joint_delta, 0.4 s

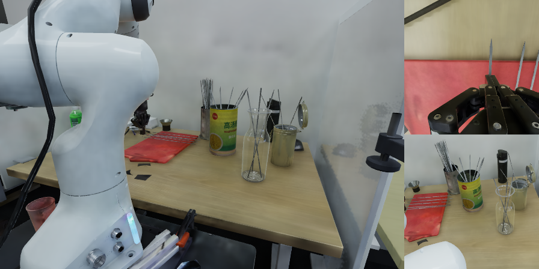R joints 35 43 1 -93 -3 136 120, 559 404 67, 0 0 -100, 99 12 0, 3. Camera -218 -335 386, 85 43 -31, 45 -89 0

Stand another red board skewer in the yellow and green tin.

R500493500493500499499497
